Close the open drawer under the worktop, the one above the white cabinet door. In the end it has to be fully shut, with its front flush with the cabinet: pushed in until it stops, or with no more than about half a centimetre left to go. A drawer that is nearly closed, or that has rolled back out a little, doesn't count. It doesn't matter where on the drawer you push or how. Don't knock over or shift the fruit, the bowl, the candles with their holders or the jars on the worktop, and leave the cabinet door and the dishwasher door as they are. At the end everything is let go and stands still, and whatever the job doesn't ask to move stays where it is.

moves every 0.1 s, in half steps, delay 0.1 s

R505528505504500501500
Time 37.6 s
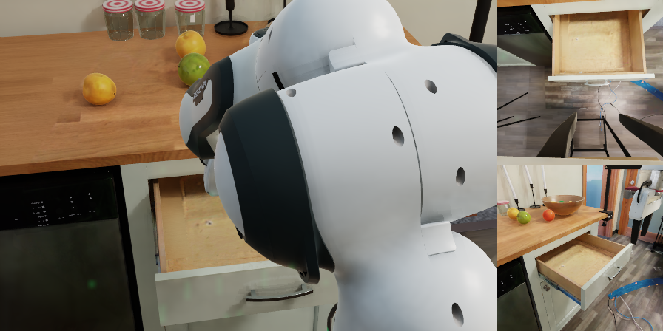C534 R506665447498600502599502515080e520553338

R510556512508500501500
R514576514510500501500
R514572516510500501500
R514564518510500499500
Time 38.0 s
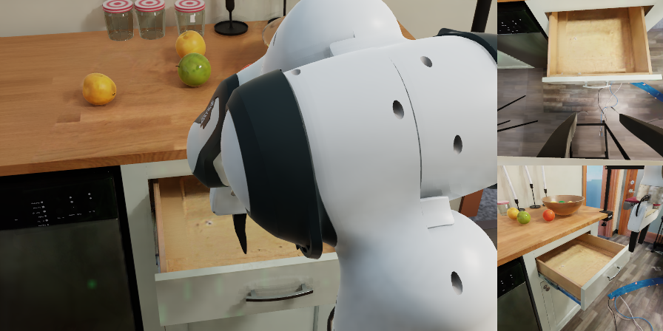C534 R508677449497600508599502515080e521553345

R514566516510500499500
R512570518510500499500
R513566520510500501500
R511566522510500501500
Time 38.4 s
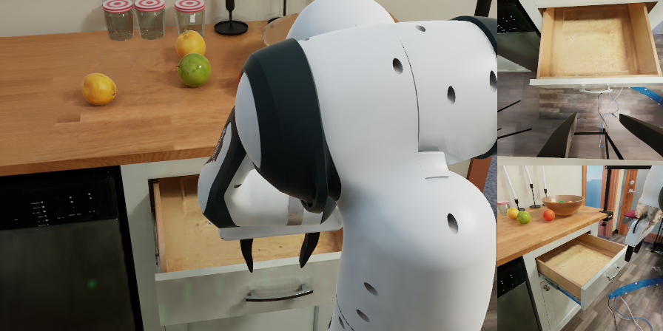C534 R511691453496599514599501515080e524554358

R513566524510500499500
R510566526512500500500
R512564530512502500500
R511558538510502501500
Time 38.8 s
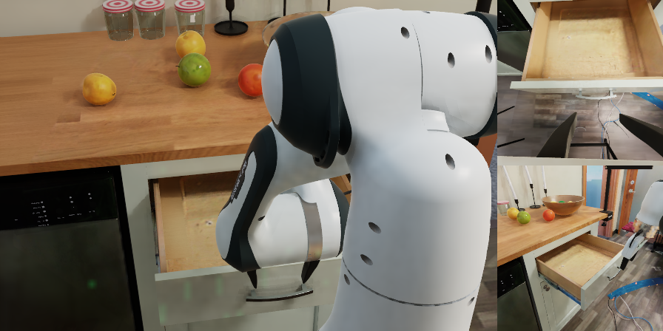C534 R513705458496597522599501515080e528559374

R506556543508500499500
R501538549508500499500
R498524544508500499500
R497504534
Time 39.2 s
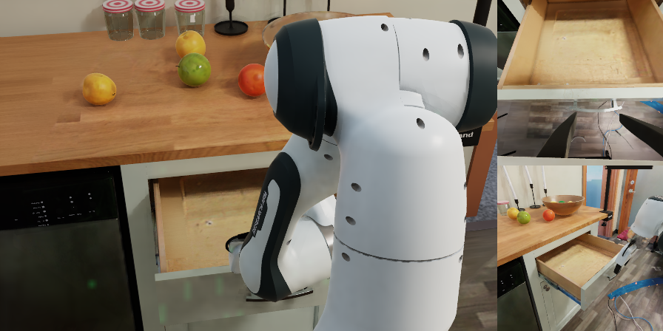C534 R514713465496596527599500515080e529565386

R500500524
R499500520502500500500
R497500522504500503500
R496502530506500503500
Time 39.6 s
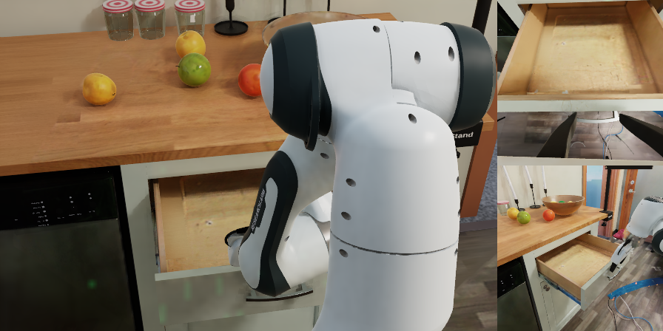C534 R513714470496596529599500515080e528567389

R494498542508500501500
R492498557510500501500
R490498565512502502500
R489498575514502502500
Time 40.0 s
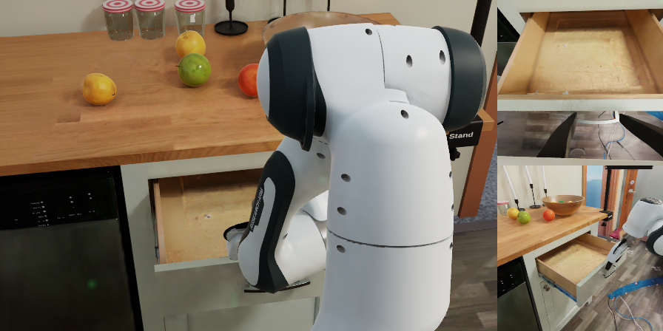C534 R512714479494594534599500516080e527570393

R488498579514502502500
R488498579514502502500
R488498579514500502500
R489498577514500502500
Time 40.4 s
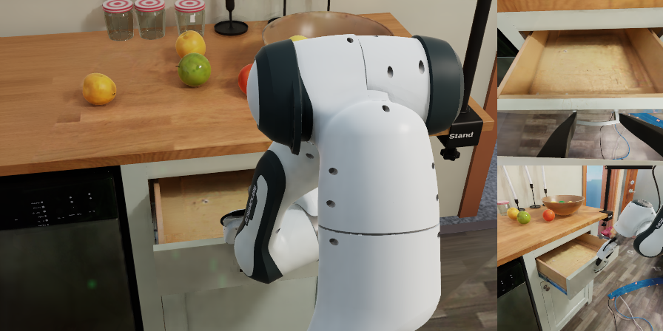C534 R510714493493590542599500516080e525576400

R489498577514500502500
R489498577514502502500
R489498577514502502500
R488498579514500502500
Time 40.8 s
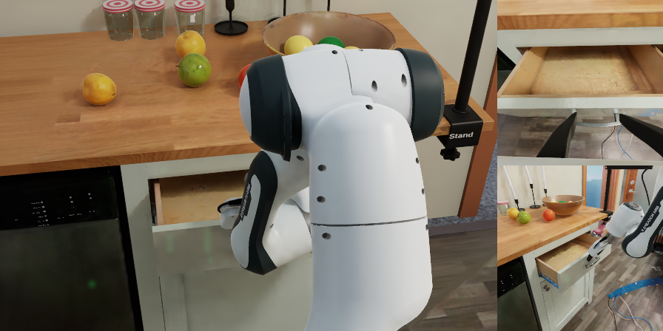C534 R507714507492586550599500515080e523583406

R490498579514500502500
R488498579514500504500
R489498577512502502500
R491498577514500502500
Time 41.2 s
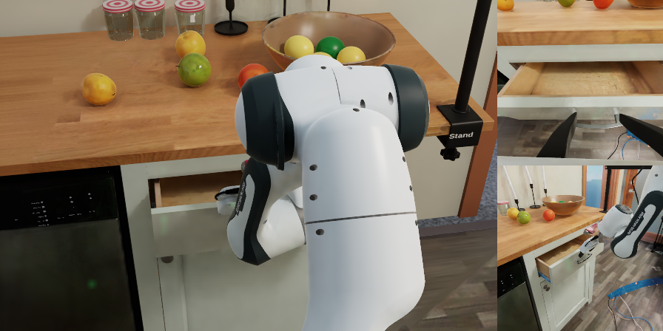C534 R505714522491581557599500516080e522591411

R489498577514500502500
R491498577514500504500
R491498577514502504500
R492498572512502502500
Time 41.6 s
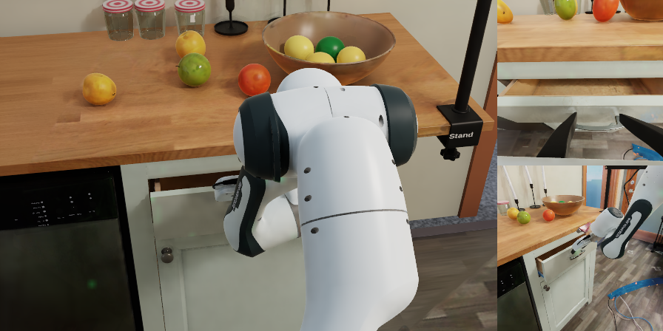C534 R503714536489576564599501516080e521600416

R492498566512502502500
R495498550508500501500
R496498540506500501500
R498498526
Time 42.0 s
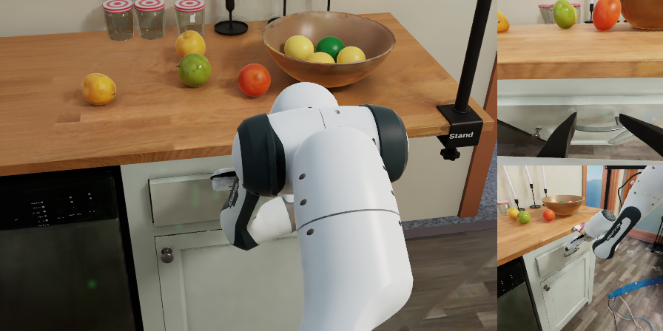C534 R501714546489572569599501515080e521607419

R499498520
R500498516
R500498516
R501498504
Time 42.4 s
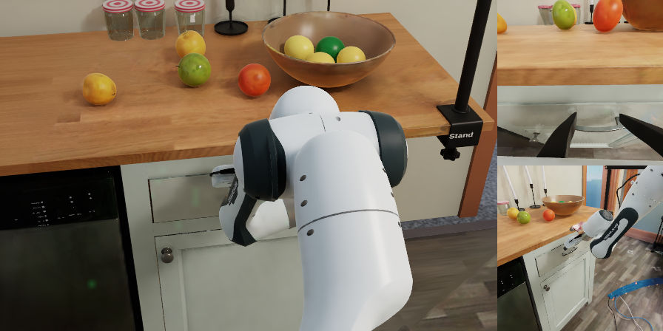C534 R501714549489572569599500515080e521609420

R503498490
R500500500
R500500500
hold
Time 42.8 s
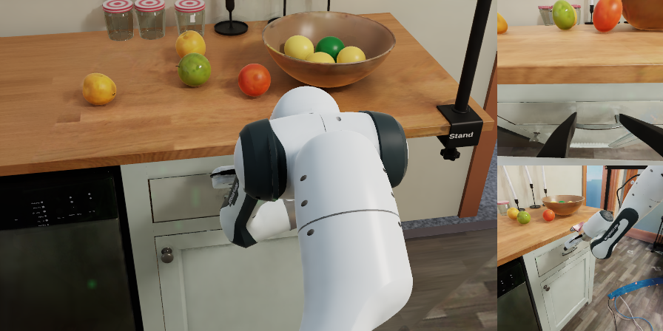C534 R501714548489571569599501516080e521610420

hold
hold
hold
hold
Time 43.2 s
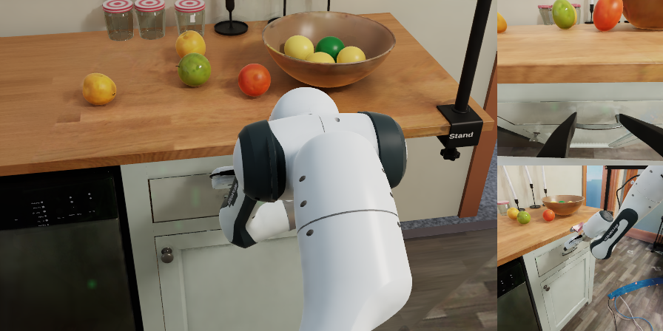C534 R501715548489572569599501515080e521610420

R501500492
R503500482
R506494458
R508488445
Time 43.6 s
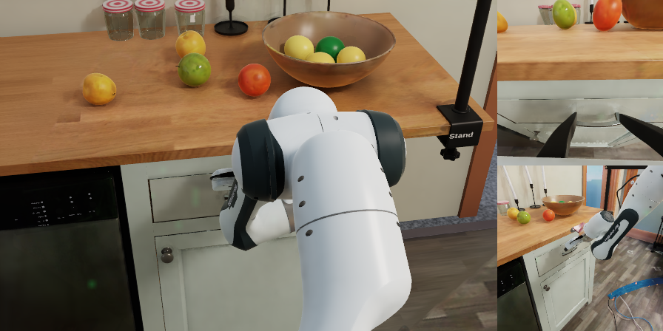C534 R501715545489571569599500515080e520608419

R506488456
R505488466
R506488471
R507486465
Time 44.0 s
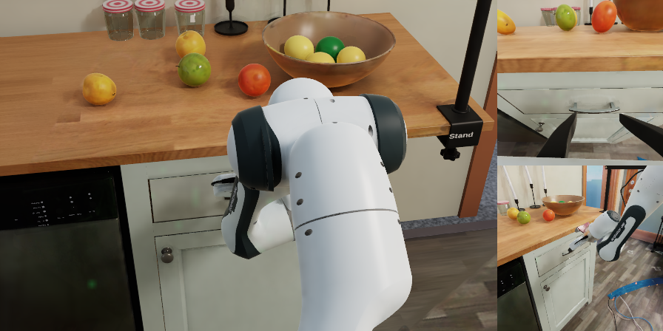C534 R502712538489571569599501515080e519602417

R504488470
R501494482
R501490478
R505482468
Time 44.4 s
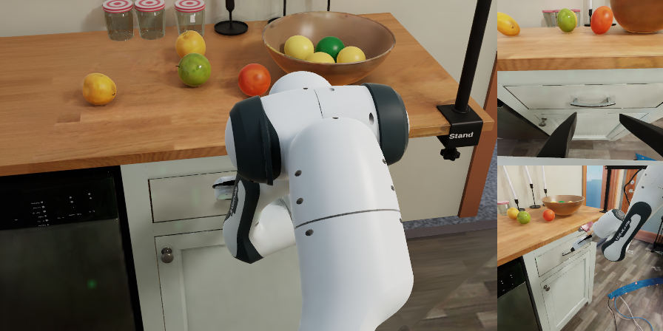C534 R503710533489571569599501515080e519597415

R505484477
R501494490
R500504502
R500504500
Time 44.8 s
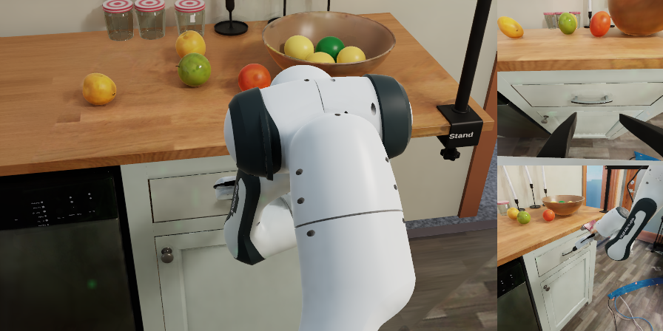C534 R504708530489571569599501515080e519594413

hold
hold
hold
hold
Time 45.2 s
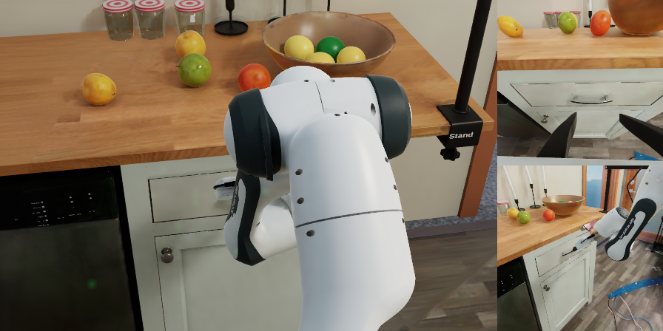C534 R504708530489571569599500515080e518594413

hold
hold
hold
hold
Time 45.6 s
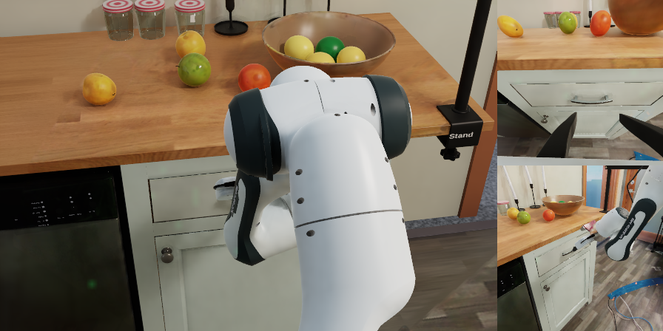C534 R504708530489571569599500515080e518594413

hold
hold
hold
hold
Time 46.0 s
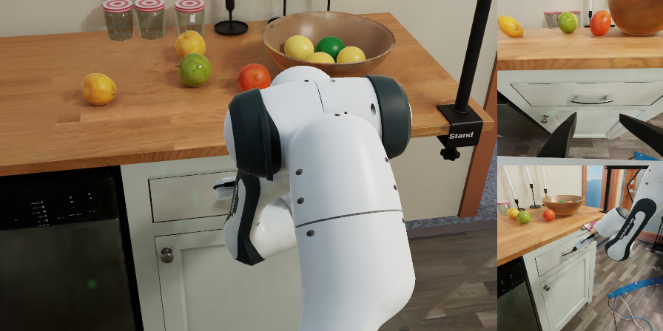C534 R504708530489571569599500515080e518594413

done
